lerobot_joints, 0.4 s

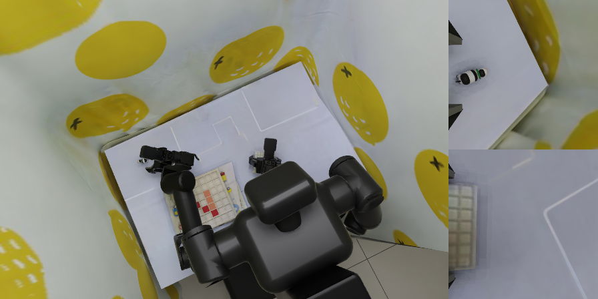R joints 26 -15 31 -128 -58 24 -81, 231 -120 29, 40 -23 -89, -50 -87 0, 89. L joints 3 10 -7 -110 55 25 82, 415 319 73, 38 59 -72, 84 -54 0, 61. Camera 67 142 1410, 19 -9 -98, -42 -91 0
{"right_j1.pos": 25.6, "right_j2.pos": -15.2, "right_j3.pos": 31.1, "right_j4.pos": -127.6, "right_j5.pos": -58.0, "right_j6.pos": 24.5, "right_j7.pos": -81.1, "right_grip.pos": 83, "left_j1.pos": 2.6, "left_j2.pos": 10.0, "left_j3.pos": -6.9, "left_j4.pos": -110.3, "left_j5.pos": 54.6, "left_j6.pos": 25.1, "left_j7.pos": 82.4, "left_grip.pos": 57}

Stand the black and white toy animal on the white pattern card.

{"right_j1.pos": 25.8, "right_j2.pos": -15.5, "right_j3.pos": 30.9, "right_j4.pos": -128.8, "right_j5.pos": -58.3, "right_j6.pos": 24.9, "right_j7.pos": -82.0, "right_grip.pos": 77, "left_j1.pos": 2.3, "left_j2.pos": 12.2, "left_j3.pos": -8.7, "left_j4.pos": -109.9, "left_j5.pos": 56.5, "left_j6.pos": 23.0, "left_j7.pos": 83.7, "left_grip.pos": 58}
